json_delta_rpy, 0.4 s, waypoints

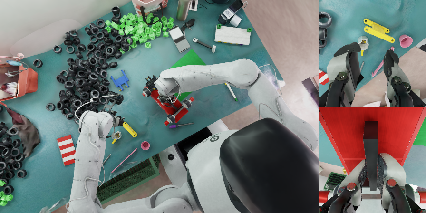R 351 51 112, -23 9 -97, 24 -96 -15, 13. L 379 315 265, 0 -15 -99, -73 -68 10, 30. Camera 296 130 1265, 4 -2 -100, -48 -88 0

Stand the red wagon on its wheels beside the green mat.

{"right": {"position": {"x": 19.9, "y": 19.2, "z": 59.2}, "rotation": {"roll": 24.9, "pitch": 2.6, "yaw": 3.2}, "grip": 0.00}, "left": {"position": {"x": 5.3, "y": -14.4, "z": 6.0}, "rotation": {"roll": -12.7, "pitch": 6.6, "yaw": 19.5}, "grip": 0.24}}
